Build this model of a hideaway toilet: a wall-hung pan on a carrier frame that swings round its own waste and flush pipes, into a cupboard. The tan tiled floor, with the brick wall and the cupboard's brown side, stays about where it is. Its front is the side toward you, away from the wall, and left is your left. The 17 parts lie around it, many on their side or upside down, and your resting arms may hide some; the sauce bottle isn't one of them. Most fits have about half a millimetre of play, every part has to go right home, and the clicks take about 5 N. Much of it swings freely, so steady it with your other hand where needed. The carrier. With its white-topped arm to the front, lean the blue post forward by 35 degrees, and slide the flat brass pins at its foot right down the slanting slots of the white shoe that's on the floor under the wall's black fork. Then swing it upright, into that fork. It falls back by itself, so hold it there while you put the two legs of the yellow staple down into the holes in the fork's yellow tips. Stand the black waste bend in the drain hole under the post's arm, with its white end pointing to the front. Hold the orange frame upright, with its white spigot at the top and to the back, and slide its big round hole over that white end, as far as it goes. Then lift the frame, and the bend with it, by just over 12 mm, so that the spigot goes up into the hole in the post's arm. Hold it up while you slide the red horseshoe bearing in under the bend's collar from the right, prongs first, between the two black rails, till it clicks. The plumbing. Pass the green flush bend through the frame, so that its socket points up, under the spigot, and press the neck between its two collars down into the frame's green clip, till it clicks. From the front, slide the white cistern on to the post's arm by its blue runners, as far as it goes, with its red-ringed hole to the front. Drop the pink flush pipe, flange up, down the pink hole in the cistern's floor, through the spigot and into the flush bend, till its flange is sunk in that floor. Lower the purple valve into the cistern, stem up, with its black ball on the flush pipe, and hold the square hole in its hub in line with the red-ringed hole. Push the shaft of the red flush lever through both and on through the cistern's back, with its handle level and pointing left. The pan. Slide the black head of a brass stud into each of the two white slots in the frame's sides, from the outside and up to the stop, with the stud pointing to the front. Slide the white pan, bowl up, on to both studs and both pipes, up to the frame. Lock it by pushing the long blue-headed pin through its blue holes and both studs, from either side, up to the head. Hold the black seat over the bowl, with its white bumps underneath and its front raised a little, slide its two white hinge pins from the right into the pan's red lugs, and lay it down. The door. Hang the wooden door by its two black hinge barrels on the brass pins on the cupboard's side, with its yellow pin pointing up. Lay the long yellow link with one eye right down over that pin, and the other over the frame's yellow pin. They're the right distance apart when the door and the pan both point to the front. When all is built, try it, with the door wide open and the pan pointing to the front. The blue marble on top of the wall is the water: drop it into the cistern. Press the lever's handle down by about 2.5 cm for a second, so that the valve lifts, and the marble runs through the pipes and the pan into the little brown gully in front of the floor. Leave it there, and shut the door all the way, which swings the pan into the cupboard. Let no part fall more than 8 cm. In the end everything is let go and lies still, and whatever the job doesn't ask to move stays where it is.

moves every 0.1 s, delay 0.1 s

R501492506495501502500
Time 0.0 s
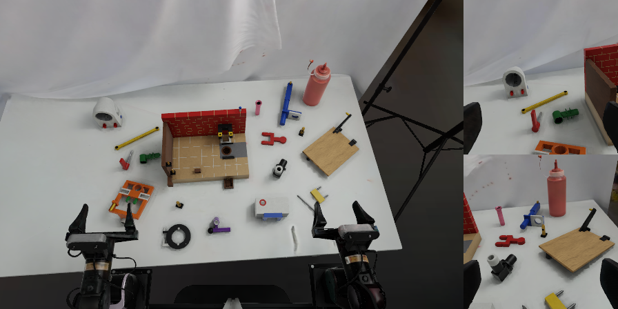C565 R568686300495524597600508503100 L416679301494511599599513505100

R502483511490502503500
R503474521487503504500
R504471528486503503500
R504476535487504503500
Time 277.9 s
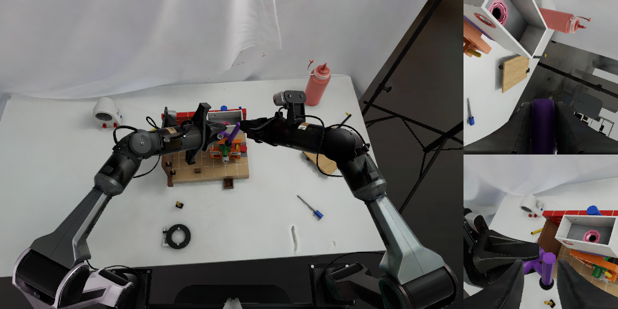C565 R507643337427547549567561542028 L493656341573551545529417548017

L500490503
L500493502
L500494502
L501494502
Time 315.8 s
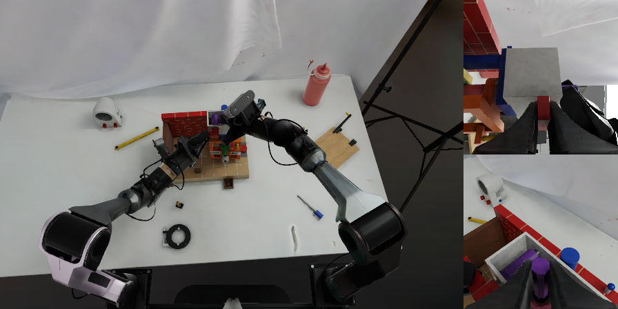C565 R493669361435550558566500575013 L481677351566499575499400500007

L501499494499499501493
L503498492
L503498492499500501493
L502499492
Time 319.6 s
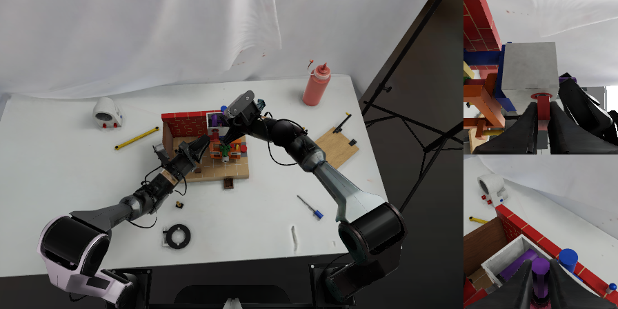C565 R493669361435550557566500575013 L481677348564498577499400498007

L496499511
L495499512
L495499510
L496500507
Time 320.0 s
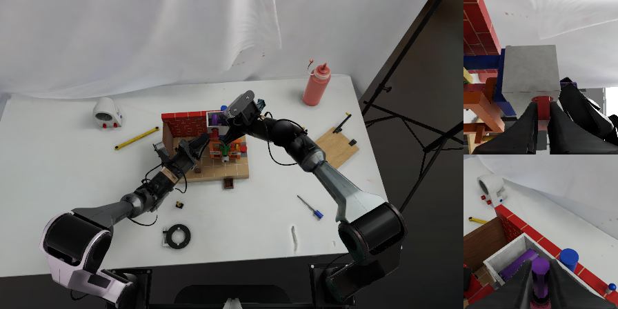C565 R493669361435550557566500575013 L481677350564498577499400498007

L496500506
L496499506
L496499506
L496499506
L496500505
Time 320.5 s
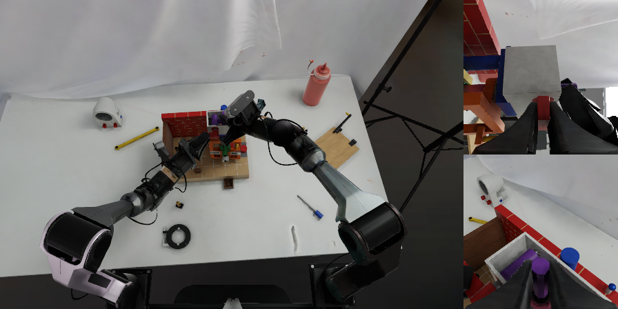C565 R493669361435550557566500575013 L481677350564498577499400498007

L496500504
L496500504
L497500504
L497500503
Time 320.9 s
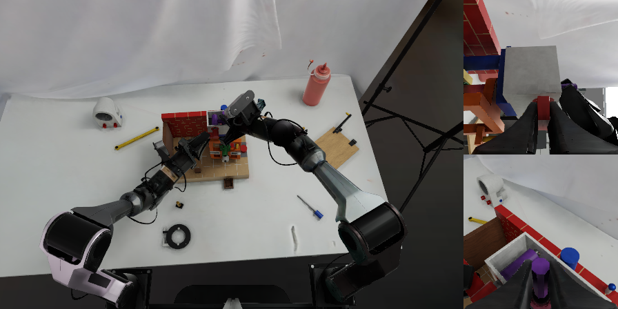C565 R493669361435550557566500575013 L481677350564498577499400498007

L497500503
L497500503
L497500503
L497500502
L497500502
L497500502
L498500502
L498500502
L498500502
L498500502
L498500502
L498500502
L496500504
L494500505500498500493
L492500508499496499493
L490500510499495499493
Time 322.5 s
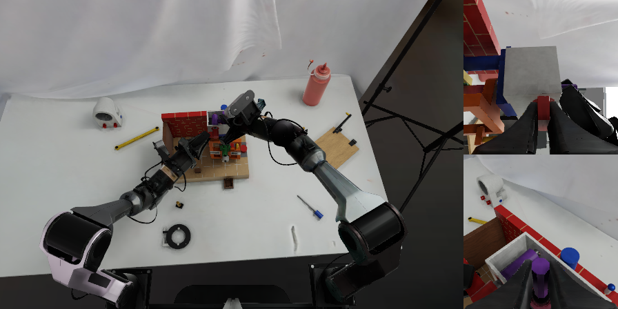C565 R493669361435550557566500575013 L481677351565498576499400498007

L488500510499496499493
L487500509499498499493
L489499509498497499493
L492497508498495499493
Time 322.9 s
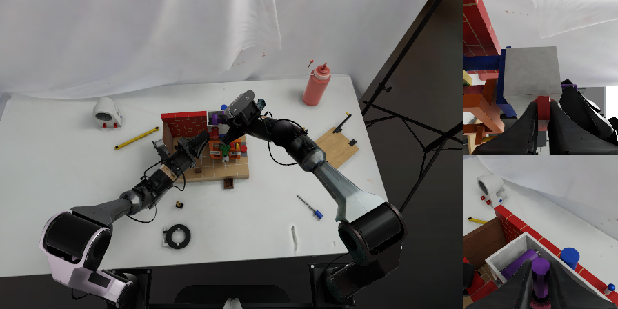C565 R493669361435550557566500575013 L481677351565498576499400499007

L493498507498494499493
L495499507499494499493
L495500507500494500493
L495502506502494500493
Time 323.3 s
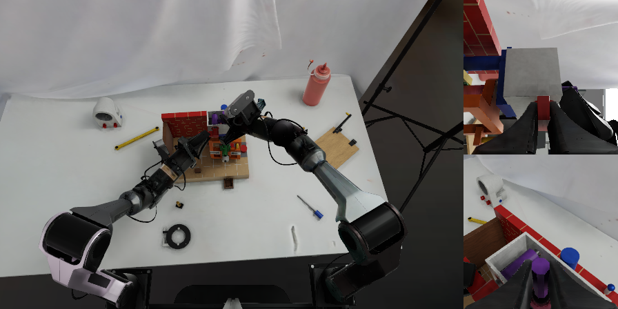C565 R493669361435550558566500575013 L481677351564499577498400500007

L492503507503495501493
L490504507503497501493
L490502507501497501493
L491500507500497501493
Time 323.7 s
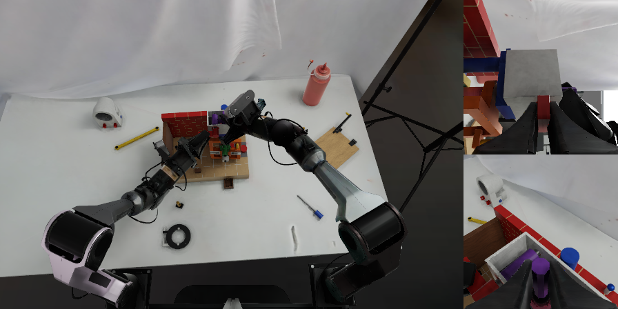C565 R493669361435550558566500575013 L481677351563497577497400499007

L491500507499497501493
L491500507499497501493
L491501507499496501493
L491501507500496501493
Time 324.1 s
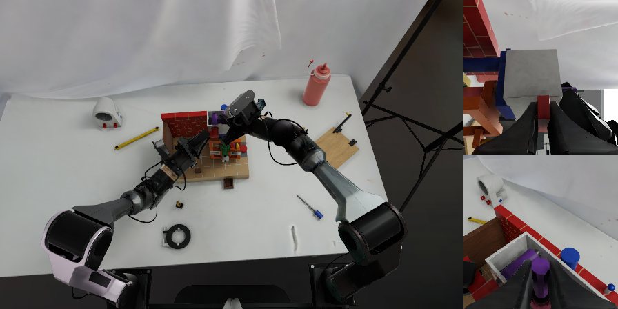C565 R493669361435550557566500575013 L481677351564497577497400499007

L491501507500496501493
L491501507500496501493
L491500507500496501493
L491500507500496501493
L491501507500496501493
L491501507500496501493
L491501507500496501493
L491500507500496501493
L491500507500496501493
L494500505499497502493
L497499504499498503493
L499499502499499503493
L501499501499500503493
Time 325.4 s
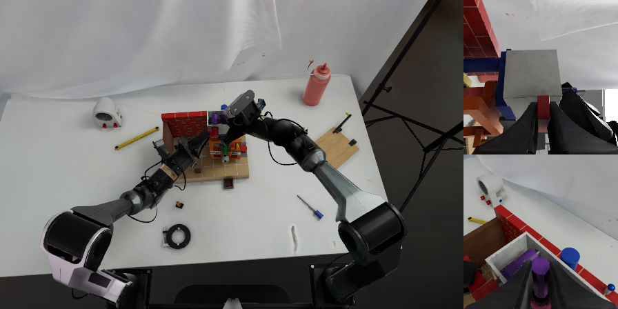C565 R493669361435550557566500575013 L481677351564498577498400499007

L504498499498500502493
L504498499
L503499499
L503499499
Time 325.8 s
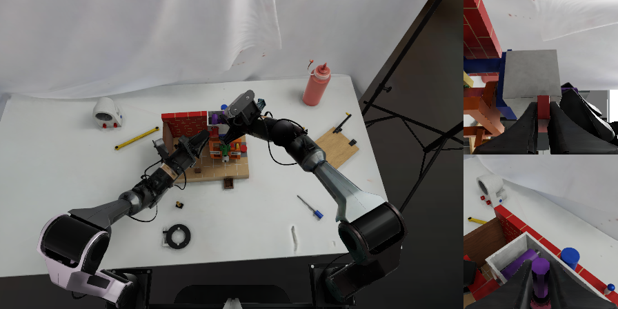C565 R493669361435550557566500575013 L481677351564501577500400500007

L503499499
L503499499
L503499499
L503499499
L503499499
L503499499
L503499499
L503499499
L503499499
L503499499
L503499499
L502500497
L501500495501500500493
L502500493
L503501491
L502500491
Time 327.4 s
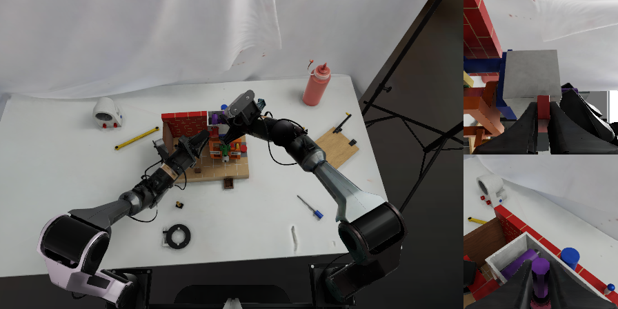C565 R493669361435550557566500575013 L481677351563501577500400501007

L502500492
L502500492
L502500492
L502500492
L502500492
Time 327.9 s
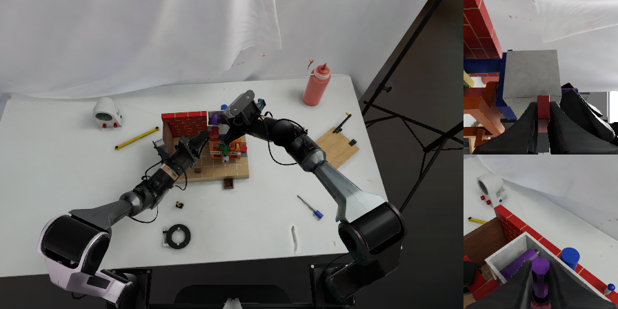C565 R493669361435550557566500575013 L481677351563501578500400500007

L502500493
L503500494
L503499495
L503499496
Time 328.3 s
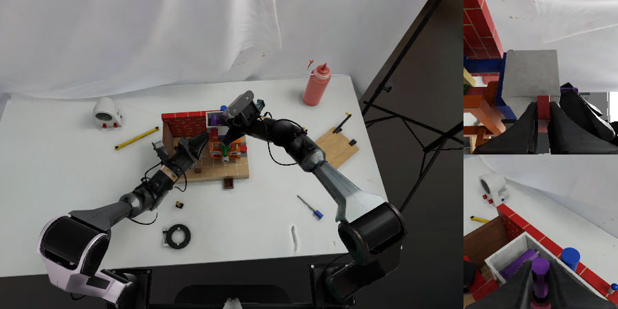C565 R493670361435550556566501575013 L480677350562501578500400500007

R501499501 L503499497
R501499501 L503499498
R501499501 L503499498
R501499501 L503499498
R501499501 L502499498
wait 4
R501499501500500500515
R501499501500500500515
R501499501500500500511
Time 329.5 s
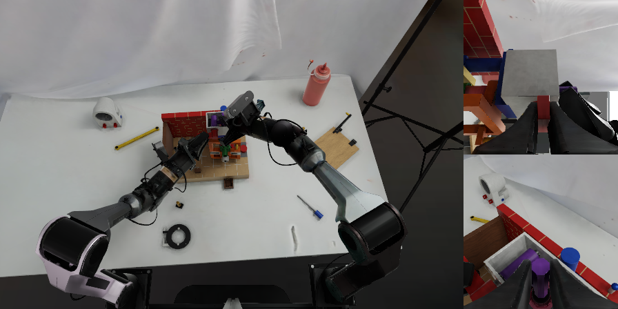C565 R493670361435551557566501575020 L480677350562500578500400500007

hold
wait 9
L500501501502499499493
L499502501502498498493
L497501504502497499493
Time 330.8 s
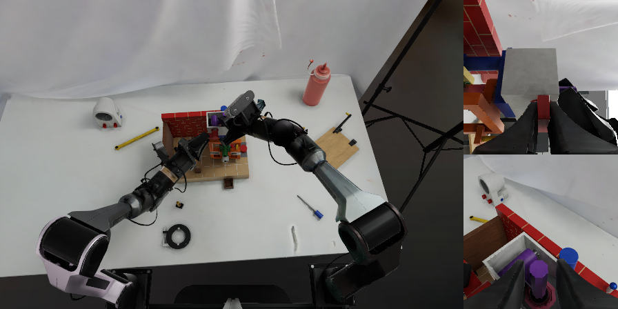C565 R493670361435551557566501575026 L481677350563500578499400500007

L495501507501497500493
L494501509
L494501510
L495501510
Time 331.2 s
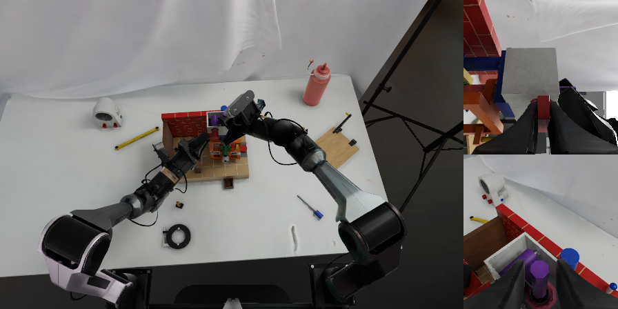C565 R493670361435550557566501575026 L481677350562498578499400499007

L495501509
L496500507
L495501507
L495501507
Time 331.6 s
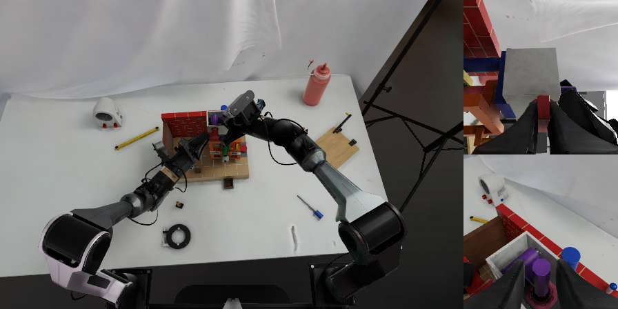C565 R493670361435550557566501575026 L480677350562498578499400499007

L496501506
L496500505
L496500504
L496500504
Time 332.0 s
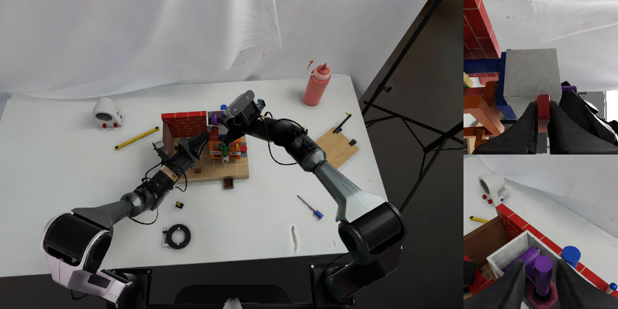C565 R493670361435550557566501575026 L480677351562498578499400498007

L497500504
L497500504
L497500503
L497500503
L497500503
L497500503
L497500503
L497500503
L497500503
L497500503
L497500503
L497500502
L497499501
L497498501
L496498501
L496498502
L496498502
L496497502
L496497502
L496496503
L497496503
L497497504
L497497504
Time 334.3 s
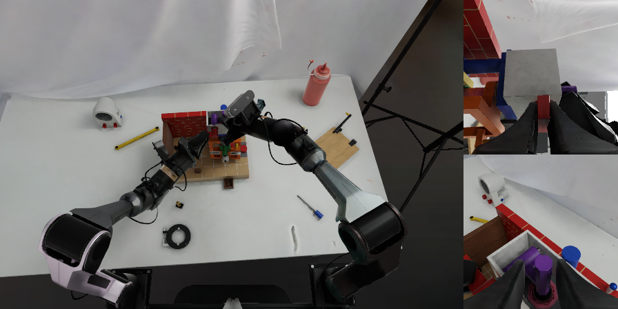C565 R493670361435550557566501575026 L480677351563499578500400499007

L497497504
L497497504
L497497504
L497497504
L497497504
L497497504
L497497504
L497497504
L497497504
L497497504
L497497503
L497497504
L497497504
L499498501
L501499499
L503499496501500500493
L503500495
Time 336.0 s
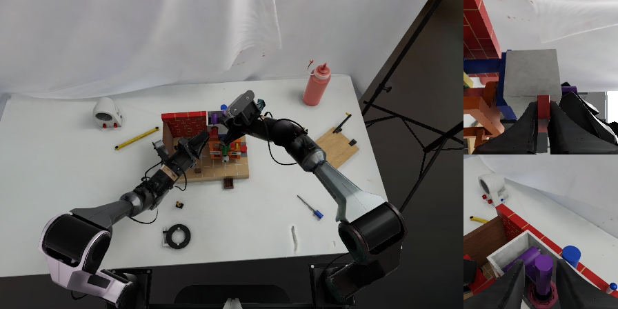C565 R493670361435550557566501575026 L480677351563499578499400499007

L504500493
L505500491
L505500492
L504500492
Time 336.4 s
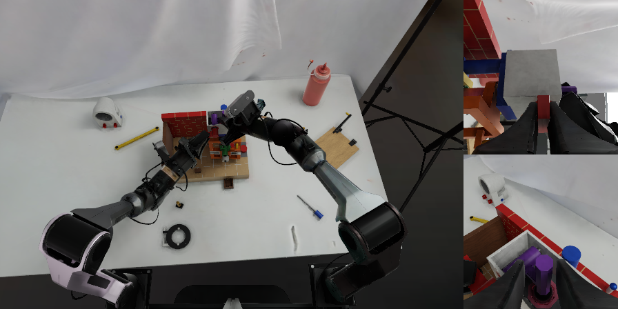C565 R493670361435550557566501575026 L480677351562499579499400499007

L504500492
L504500492
L504500492
L504500492
L505499493
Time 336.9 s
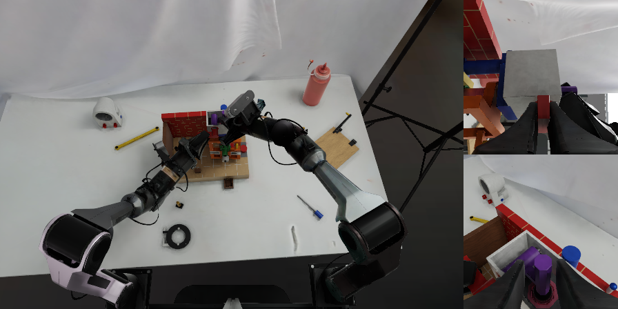C565 R493670361435550557566501575026 L480677351561499579499400499007

L505499494
L504499495
L504499496
L503499497
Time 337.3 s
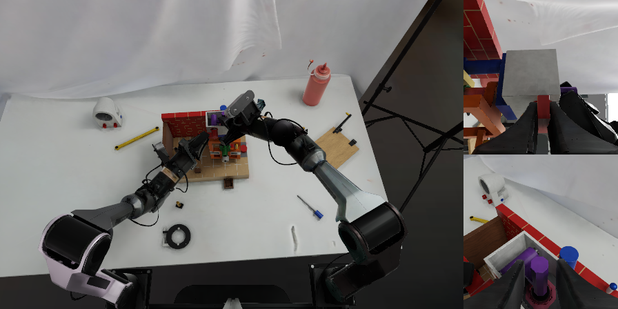C565 R493670361435550557566501575026 L480677350561499579500400499007

L503499497
L502499498
L502499498
L502499499
L502500499
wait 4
L500500501
L500500501
L500499502
L500499503
L500499503
L499499504
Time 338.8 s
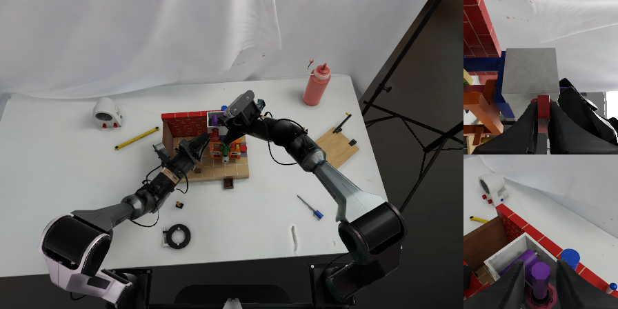C565 R493670361435550557566501575026 L481677350562498579499400499007

L499498504
L500498504
L500499505
L499499505
L499499505
L499499505
L499499505
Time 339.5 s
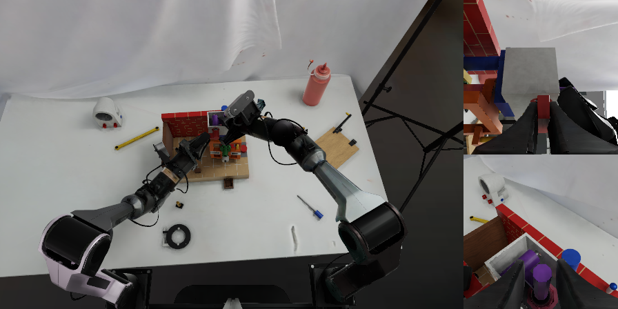C565 R493670361435550557566501575026 L481676350562498578499400499007

L500500504
L500500503
hold
hold
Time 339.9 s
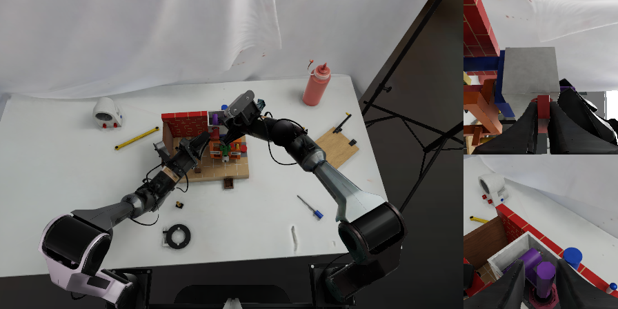C565 R493670361435551557566501575026 L481676350562498578499400499007

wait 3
R505496495
R511491491
R517478484503499499536
R520466478505498499536
R514453475508496500521
R509445475508495501500
